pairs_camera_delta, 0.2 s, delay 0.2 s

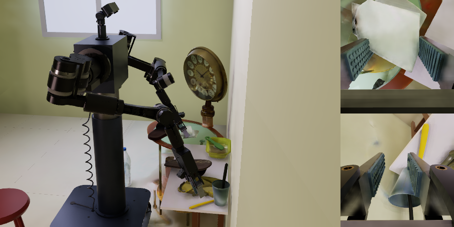R 114 309 1471, 37 85 37, -40 -22 89, 31. L 82 106 2098, 44 72 53, 31 43 -85, 57. Camera 909, 0 -94 -34

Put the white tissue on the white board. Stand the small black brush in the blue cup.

R: position x=-27 y=+13 z=+51 rotation rx=+1.2 ry=-9.4 rz=+13.5 grip=+2 | L: position x=-15 y=+42 z=-105 rotation rx=-1.3 ry=+9.4 rz=+2.7 grip=-3
